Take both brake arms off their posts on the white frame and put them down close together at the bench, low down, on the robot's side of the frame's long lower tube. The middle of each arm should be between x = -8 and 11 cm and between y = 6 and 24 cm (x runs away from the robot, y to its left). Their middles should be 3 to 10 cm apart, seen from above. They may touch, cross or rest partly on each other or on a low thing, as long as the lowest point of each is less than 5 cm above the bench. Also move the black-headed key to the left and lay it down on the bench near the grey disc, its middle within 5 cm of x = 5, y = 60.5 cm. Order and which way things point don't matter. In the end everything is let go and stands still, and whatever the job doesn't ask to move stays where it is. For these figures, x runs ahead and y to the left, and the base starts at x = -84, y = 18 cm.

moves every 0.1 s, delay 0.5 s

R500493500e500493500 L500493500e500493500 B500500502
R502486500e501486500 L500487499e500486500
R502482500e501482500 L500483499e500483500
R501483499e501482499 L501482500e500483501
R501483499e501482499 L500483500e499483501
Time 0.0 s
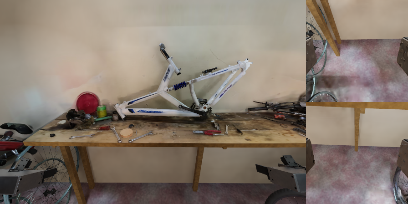C522 R610610353498560580600499503078e616627226 L392613348498563578600502500078e388629226 E500521

R502482500e501483500 L500483499e500482499
R501482500e500482500 L500482499e500482499
R501482500e500482500 L501482500e500482500
R501483500e501482500 L501483500e500483500
R501483499e501483500 L500483499e500483500
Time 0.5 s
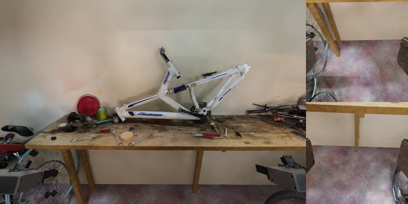C522 R612606345500560580600500500078e614624219 L393609346500563578600502498078e387626224 E500521

R501482499e501483500 L500483499e500483500
R502482500e501482500 L500483500e500482500
R501483500e501482500 L500482500e500482500
R501483500e500482499 L500482499e500483500
R501482500e501483500 L501483499e500482499
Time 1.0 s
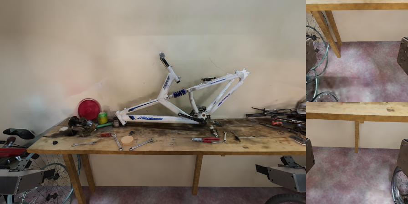C521 R609606343500560580600500500078e611623217 L391608345501563578600502497078e383625223 E500521

R501482500e501483500 L501483499e500482500
R502483499e500482499 L500483500e500483501
R501483499e500482499 L500483500e500483501
R501482500e501482500 L500482499e500482500
R501482500e501482501 L500482499e500482500
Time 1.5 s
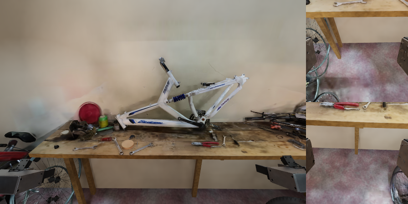C521 R614604351499560580600500501078e617622224 L396607350500563578600502499078e390624228 E500521

R501482500e501482500 L500483500e499483500
R502483500e501482500 L501483500e499483500
R502483500e501482499 L501483499e500483500
R501482499e500482500 L500483499e500483500
R501482499e500482500 L500482500e500483501
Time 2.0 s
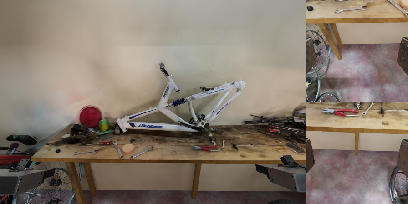C522 R608605346499560580600500501078e611623219 L390608345500562578600502499078e384625223 E500521

R501482500e501482499 L500482500e500482501
R501483500e501482500 L500482500e500482500
R501483500e501483500 L500483499e500483500
R501482500e501483500 L500483499e500482499
R501482500e500482500 L501483500e500482500
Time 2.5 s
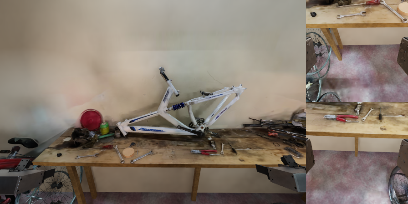C521 R611605346499560580600500501078e614622220 L392607345500563578600502499078e387624222 E500521

R501490499e500489499 L501490500e500490501
R501497499e501496499 L500496499e500497500
Re501500501 Le500500500
Re501500501 Le500500500
Re501500501 Le499500500
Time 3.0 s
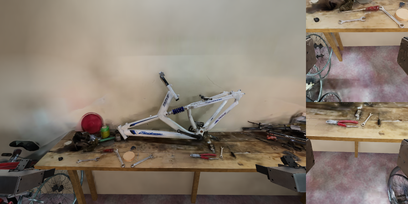C521 R607604347499560580600500502078e611623221 L388607345499563578600502499078e383625223 E500521

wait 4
B505499500
B510498499
B515497499
B518496499
B519496499
B519496499
B519496499
B519496499
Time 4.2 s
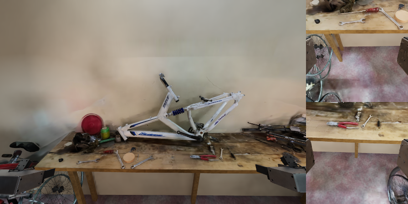C522 R610607347499560580600500501078e614625221 L392610347500563578600502498078e386627225 E500521

B519496499
B519496499
B518496499
B518496499
B518496499
